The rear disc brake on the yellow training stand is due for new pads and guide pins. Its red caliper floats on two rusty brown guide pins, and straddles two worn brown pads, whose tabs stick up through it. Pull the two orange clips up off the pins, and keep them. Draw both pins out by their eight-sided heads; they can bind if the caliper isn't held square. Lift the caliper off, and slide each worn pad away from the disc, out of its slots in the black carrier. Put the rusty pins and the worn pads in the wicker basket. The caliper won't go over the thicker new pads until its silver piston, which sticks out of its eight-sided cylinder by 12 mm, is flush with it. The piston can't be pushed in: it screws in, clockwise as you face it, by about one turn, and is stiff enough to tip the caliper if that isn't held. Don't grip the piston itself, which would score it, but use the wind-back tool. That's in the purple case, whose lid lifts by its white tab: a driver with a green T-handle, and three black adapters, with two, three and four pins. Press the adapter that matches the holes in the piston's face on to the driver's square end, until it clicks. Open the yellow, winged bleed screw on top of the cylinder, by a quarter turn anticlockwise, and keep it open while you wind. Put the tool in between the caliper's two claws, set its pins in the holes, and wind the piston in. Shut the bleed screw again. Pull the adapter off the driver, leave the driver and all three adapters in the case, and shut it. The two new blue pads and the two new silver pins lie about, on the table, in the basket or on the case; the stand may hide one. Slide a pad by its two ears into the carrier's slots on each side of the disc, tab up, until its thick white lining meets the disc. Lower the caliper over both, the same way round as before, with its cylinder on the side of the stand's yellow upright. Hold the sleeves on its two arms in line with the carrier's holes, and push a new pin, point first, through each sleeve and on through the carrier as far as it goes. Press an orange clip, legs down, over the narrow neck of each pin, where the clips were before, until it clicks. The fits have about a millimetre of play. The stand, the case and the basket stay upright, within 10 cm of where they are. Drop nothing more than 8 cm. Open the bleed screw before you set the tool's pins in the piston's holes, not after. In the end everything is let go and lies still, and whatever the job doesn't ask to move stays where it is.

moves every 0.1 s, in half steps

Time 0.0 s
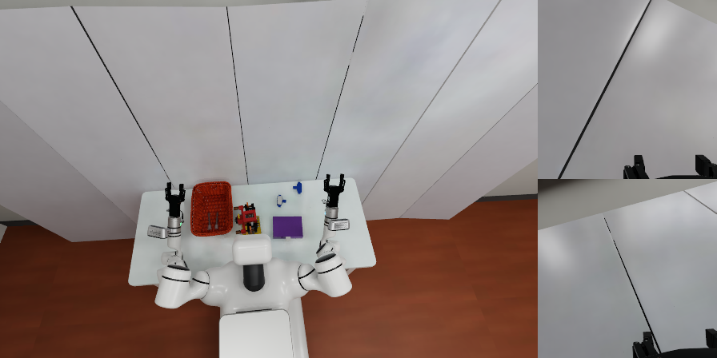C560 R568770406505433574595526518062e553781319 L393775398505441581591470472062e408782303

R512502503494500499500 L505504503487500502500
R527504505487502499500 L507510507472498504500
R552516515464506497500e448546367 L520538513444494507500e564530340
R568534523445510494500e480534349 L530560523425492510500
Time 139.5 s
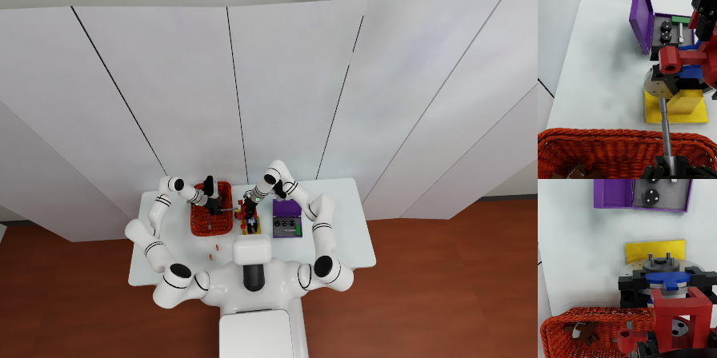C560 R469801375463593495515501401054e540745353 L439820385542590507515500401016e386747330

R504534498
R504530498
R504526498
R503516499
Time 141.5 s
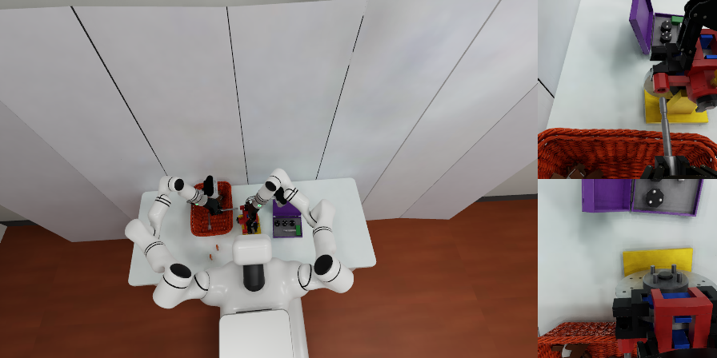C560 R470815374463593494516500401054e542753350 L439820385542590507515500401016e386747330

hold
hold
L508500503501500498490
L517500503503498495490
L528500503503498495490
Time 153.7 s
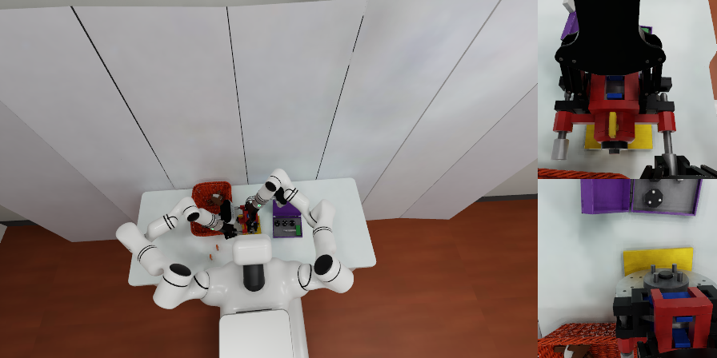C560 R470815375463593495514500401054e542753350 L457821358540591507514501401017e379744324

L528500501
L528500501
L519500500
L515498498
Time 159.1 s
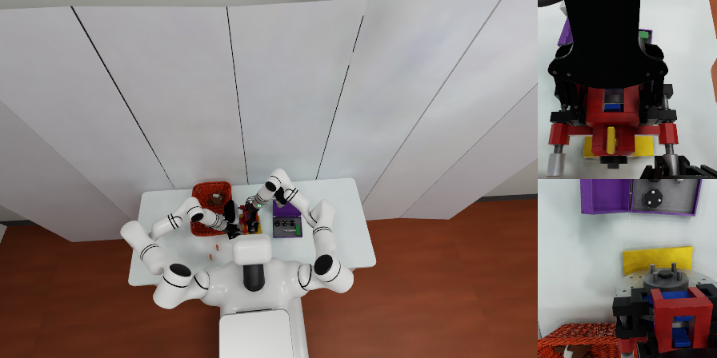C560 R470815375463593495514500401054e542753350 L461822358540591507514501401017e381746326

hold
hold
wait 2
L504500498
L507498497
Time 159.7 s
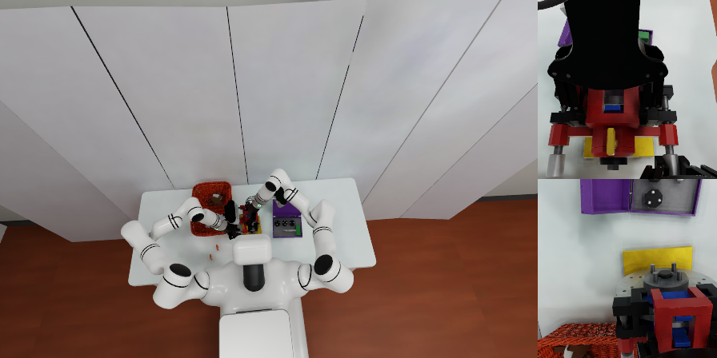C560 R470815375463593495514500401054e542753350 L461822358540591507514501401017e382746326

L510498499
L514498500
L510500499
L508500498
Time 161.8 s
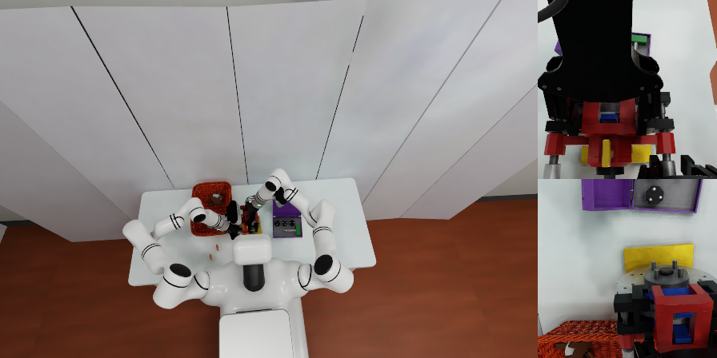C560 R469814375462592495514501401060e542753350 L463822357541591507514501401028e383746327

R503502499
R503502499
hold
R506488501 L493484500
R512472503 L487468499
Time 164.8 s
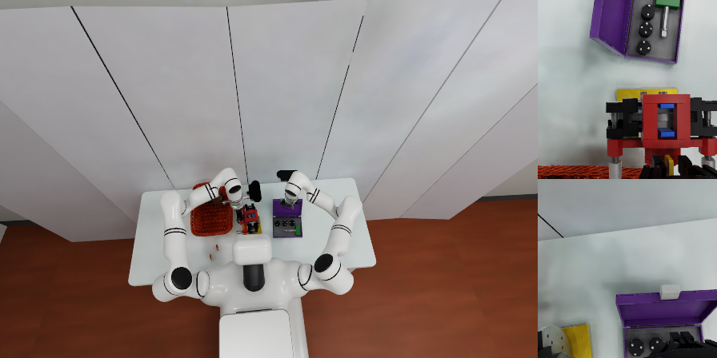C560 R519818391500598521600500501004e565743349 L463811374502600501514501401021e415728348

L498508499500500500479
L498502499500500500490
hold
hold
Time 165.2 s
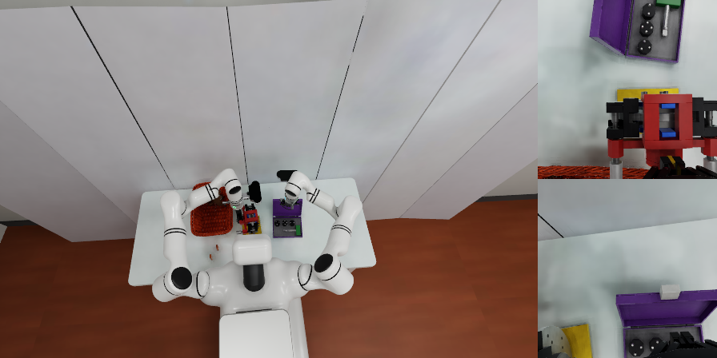C560 R519818391500598521600500502004e565743350 L463812374502600502513501401006e415729348

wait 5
R501498522 L499500497500514500496
R501498540 L499500497500528500496
R500504573 L500500500500556500496
R495510596 L500500500502580501496
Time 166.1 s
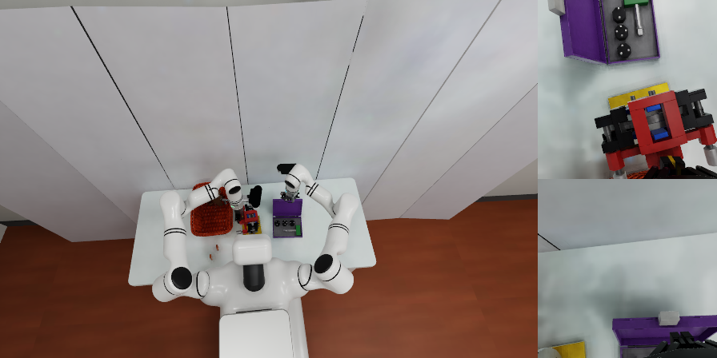C560 R521819402500598521600499502004e561741351 L463812374502600501481502402006e414729348

R494526581 L500500500503588499496
R488540554 L500500500503592499496
R492546521 L500500500502590501496
R493542503 L500500500502590501496
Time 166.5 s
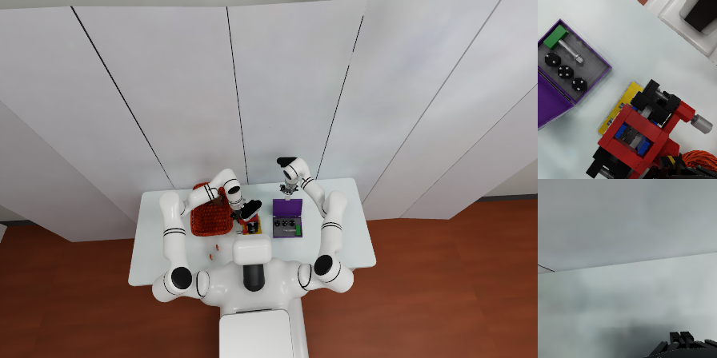C560 R520826413500598521600500502004e553742353 L463812373503600501422503437006e414729348

R495514471 L500500500503588499496
R501488444 L502500501503586499496
R505478430 L502500501503562499496
R512486423 L502500501500538500496
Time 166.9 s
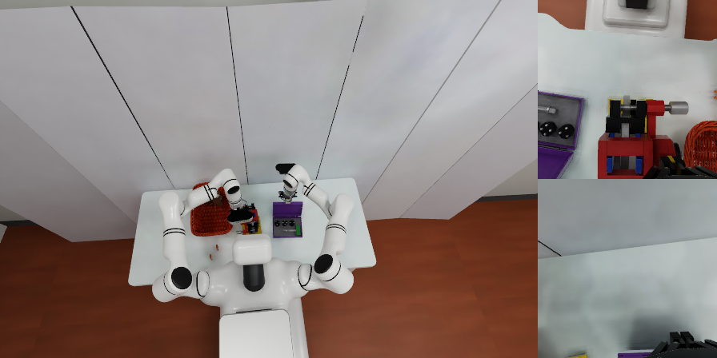C560 R518823402499598522600501502004e560744351 L463812373503600501401503486006e414729348

R513498419 L502500501500518500516
R512506416 L502500501500504500516
R509518416e530538471 L502500501500502500513
R508524418e523542470
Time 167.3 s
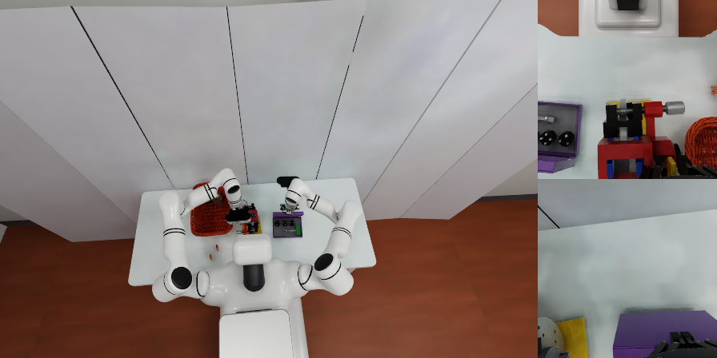C560 R520824388500598522600500502004e567748347 L463812373503600500400503491020e414729348

R505536420
R504546425
R502556433
R500562439
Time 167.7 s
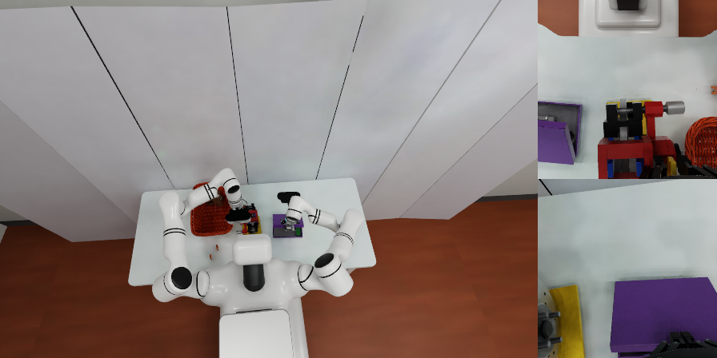C560 R520834372500598521600499502004e570757340 L463812373503600500400503491021e414729348

R498566450
R497570458
R498560473
R498548480
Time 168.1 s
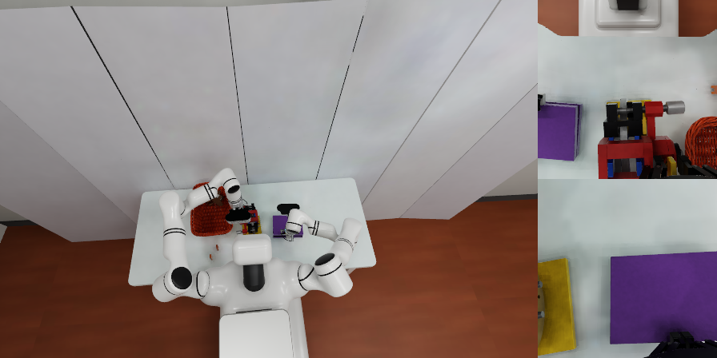C560 R520846365500598521600500502004e571764334 L463812373503600500400503491021e414729348

R499530490
R500520493
R499514497
R499514497
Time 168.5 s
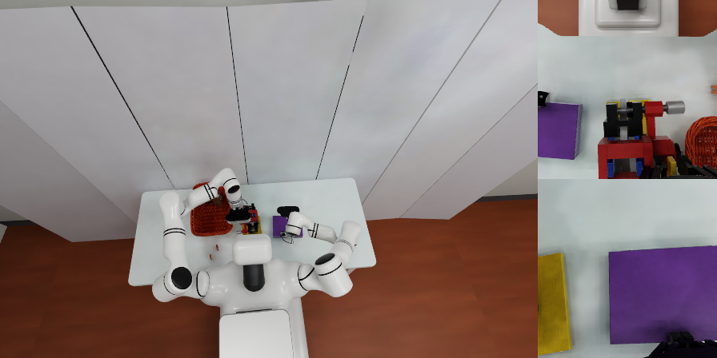C560 R520850364500598521600500502003e571765332 L463812373503600500400503491021e414729348

R499508497
R501504494
R500488496
R500474496
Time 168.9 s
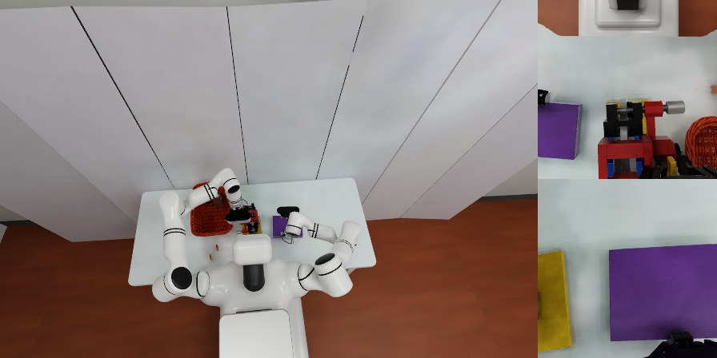C560 R520849363500598521600500502003e571765333 L463812373503600500400503491021e414729348

R499450497496502500527
R503438492491502499527
R500422488484500499517
R503414483477500500500
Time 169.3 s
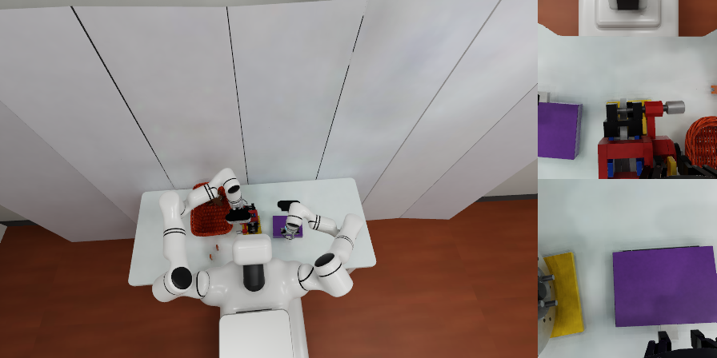C560 R520835361499599511600500501029e571759338 L463812373503600500400503491021e414729348

R500432488482500498500
R504454490488500497500
R501478494493500500500
R502492501
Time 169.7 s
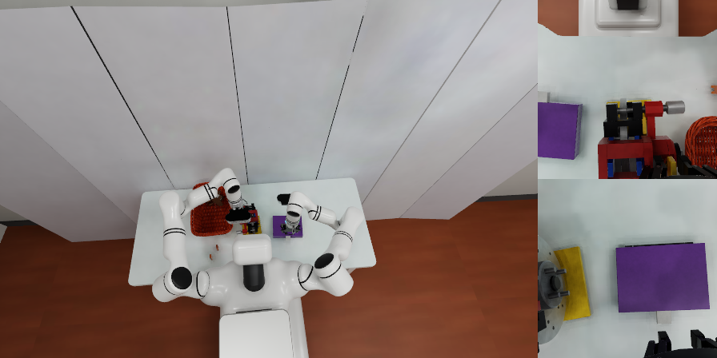C560 R520827360500600504600500502029e569754342 L463812373503600500400503491021e414729348

hold
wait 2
L500482500
L500464500
L489460498
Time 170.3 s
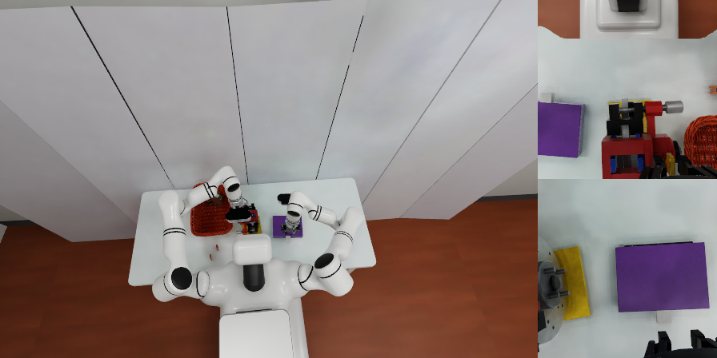C560 R520827359500600504600500502029e569754342 L463808373504600500400504492021e413727348

L476466492
L443478467497496501500
L413490446492494502500
L403530433488494504500
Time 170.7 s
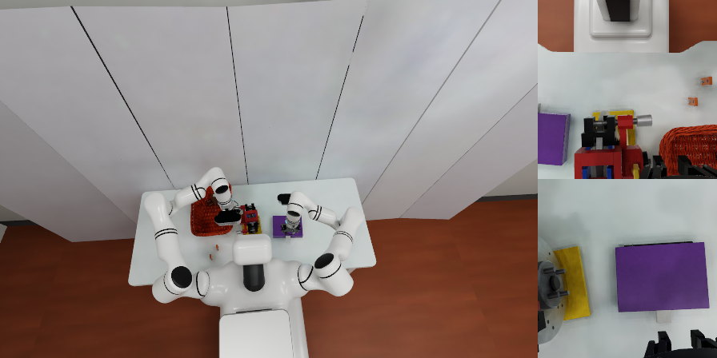C560 R520827359500600504600500502029e570754342 L454804367503600498400503491021e404725346

L414562426489492503500
L425594430491494504500
L430612445493494503500
L442616457494496501500
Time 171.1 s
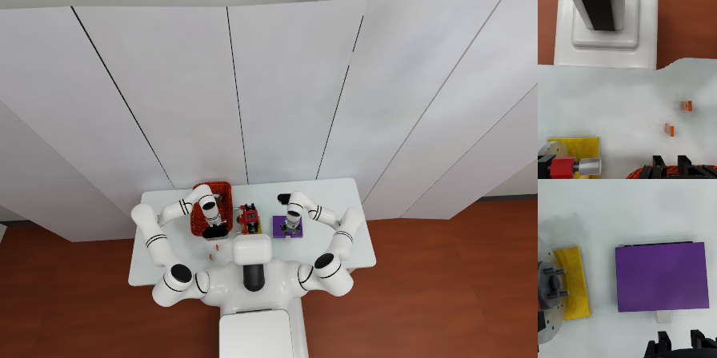C560 R520827359500600504600500502029e570754342 L438824354501600493401500488021e390735337

L448616463494496501500
L470588477
L489562484
L500530493
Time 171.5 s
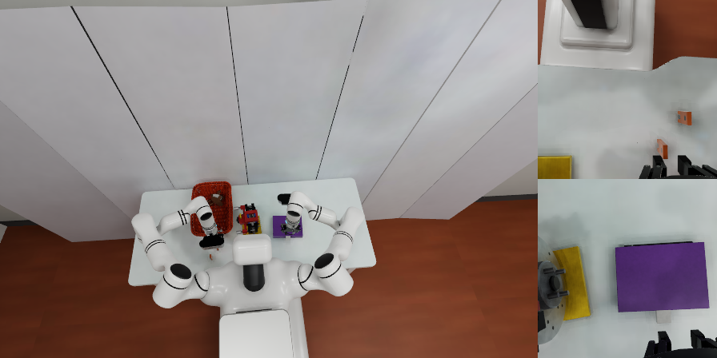C560 R520827359500600504600500502029e570754342 L433839351501600492401500486021e387744332

L499510494
hold
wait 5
L498518496
L496534495
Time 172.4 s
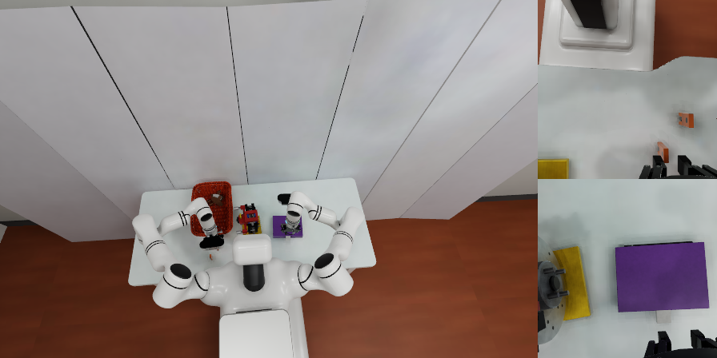C560 R520827359500600504600500502029e570754342 L432842350501600491401500486021e388746331

L496542495498500499500
L498542496
L500538496
L501532494
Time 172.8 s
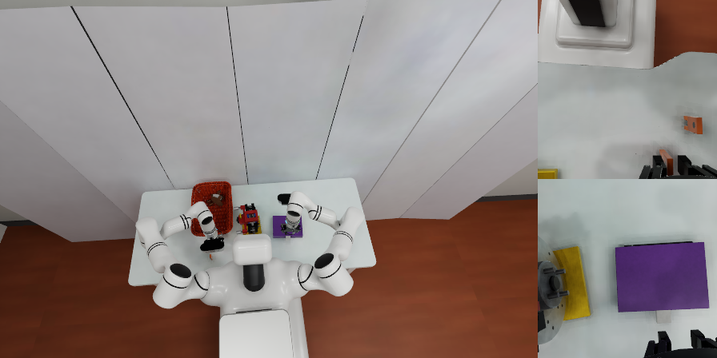C560 R520827359500600504600500502029e570754342 L432850349501600490401500486021e388750330

L502518497500500500480
L501506498500500500480
L502500501500500500490
L500500500500500500496
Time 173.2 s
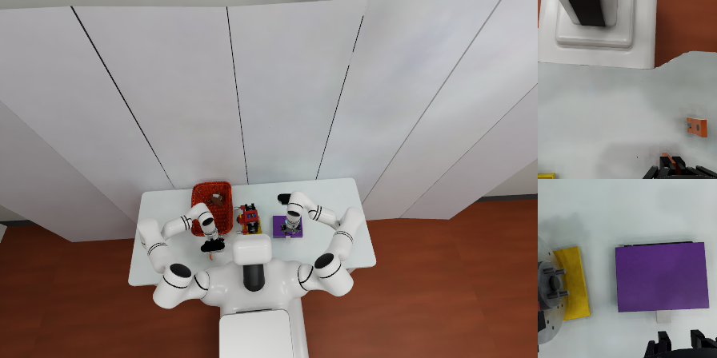C560 R520827359500600504600500502029e570754342 L432851349501600490401500486006e389751330

L500500500500500500495
L500500500500500500495
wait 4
L500484500
L500470500
L501462506502490501495
L503462507501482503495
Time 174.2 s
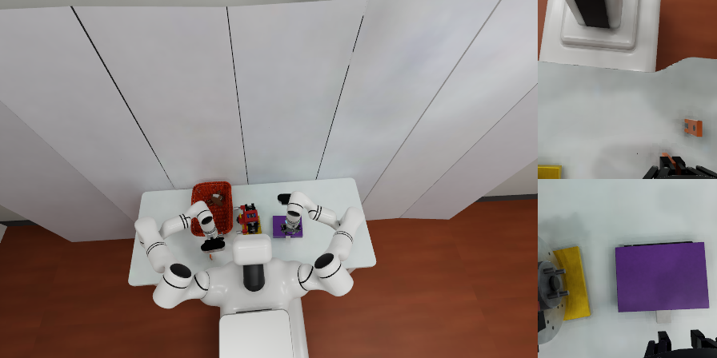C560 R520827359500600504600500502029e570754342 L432847349502600490402500482006e388749330

L514448511502458504495
L524434515503434507495
L531416522505420508495
L536404525506412509495
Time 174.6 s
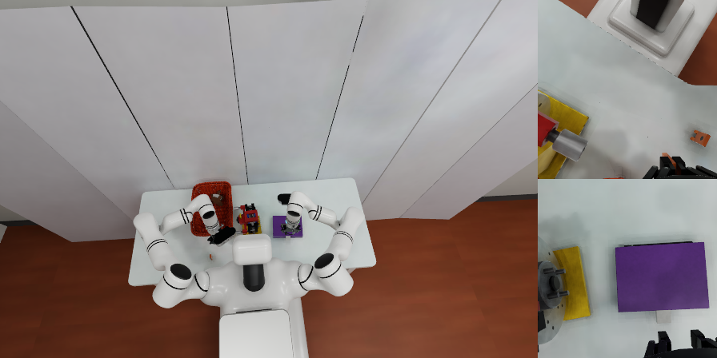C560 R520827359500600504600500502029e570754342 L438832352501600493426496433006e390744334

L540398530507410507495
L541398532506410506496
L542402538506408506496
L546406543507408504496
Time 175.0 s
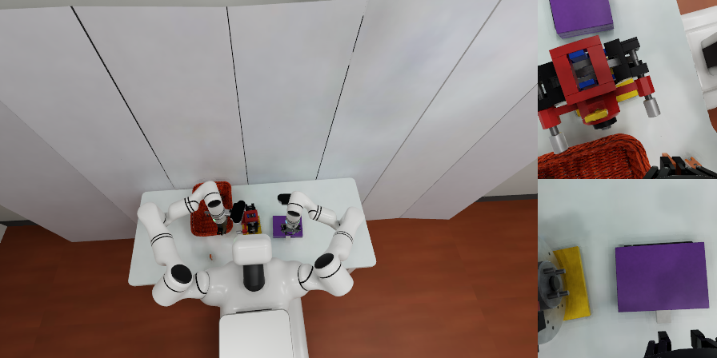C560 R520827359500600504600500502029e570754342 L446812359501600497489497401006e398735341

L550418548506410501496
L551428550506410501496
L552446556506408501496
L555458560507408500496
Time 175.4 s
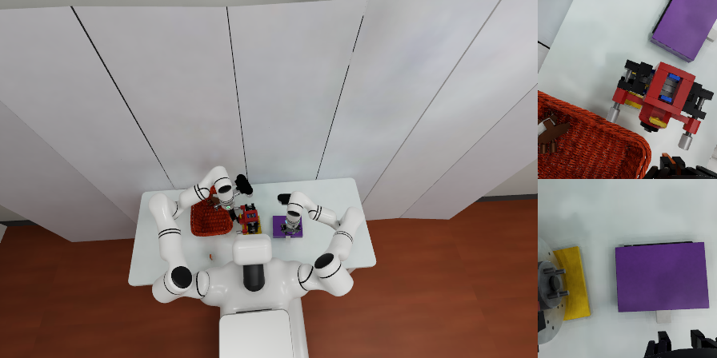C560 R520827359500600504600500502029e570754342 L455800368500600501549501413006e408728347

L553478563508408498496
L552492565508408498496
L550512564507408497496
L551524562508408495495
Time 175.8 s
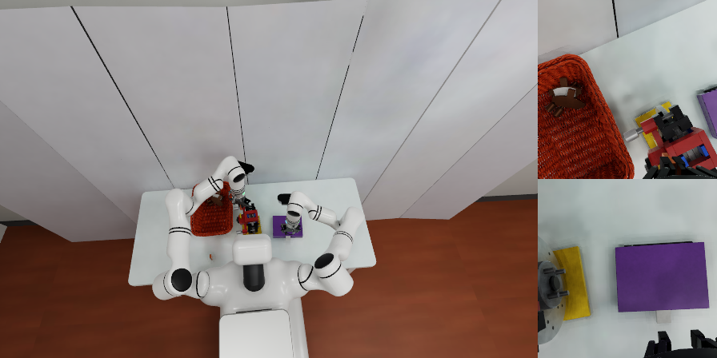C560 R520827359500600504600500502029e570754342 L465798382499600506594503467006e422726349

L541538551508422495495
L536546541507438497495
L521546523504464498495
L514540508501488498495
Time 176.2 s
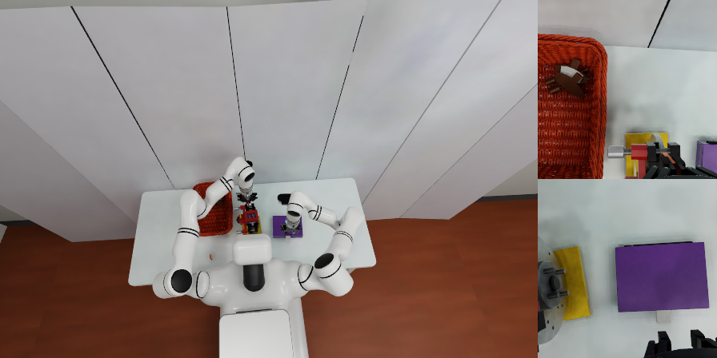C560 R520827359500600504600500502029e570754342 L472807391499599510599500514006e433729349

L503522502
L498508499
hold
hold
L496508502
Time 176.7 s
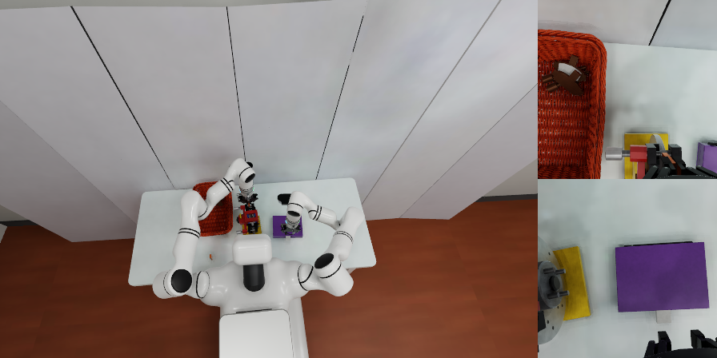C560 R520827359500600504600500502029e570754342 L472809391499600510599500515006e433731348

L494514506497502501495
L493516503
L498512499
L501512498
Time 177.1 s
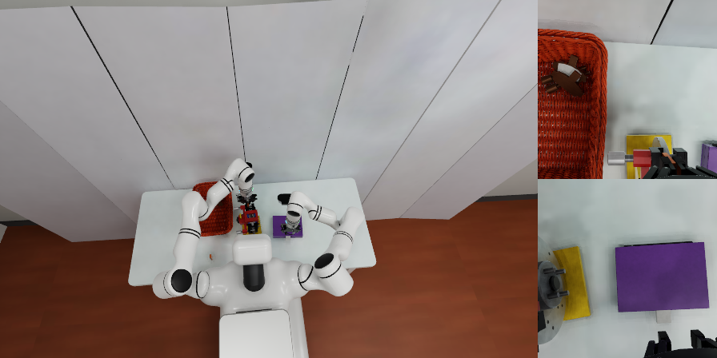C560 R520827359500600504600500502029e570754342 L471812391498600509599500514006e434732348

L498514499
L498516499
L498520499
L498522499
